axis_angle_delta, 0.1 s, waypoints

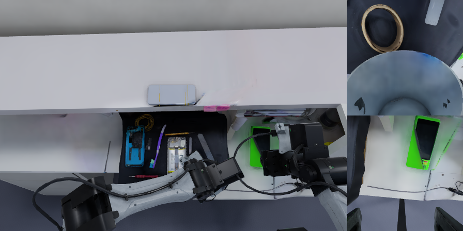R 234 -286 316, 40 5 -91, 10 -99 -1, 71. L 189 -108 223, 23 -23 -94, 55 -77 33, 71. Camera 13 -7 1014, 46 3 -89, 1 -100 -2

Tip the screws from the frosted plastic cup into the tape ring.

right position: 0.0 0.0 0.0; rotation: -0.62 0.01 0.78 0.4; gripper: 7.2
left position: -0.1 0.4 -0.1; rotation: 0.70 0.62 -0.35 0.8; gripper: 6.6
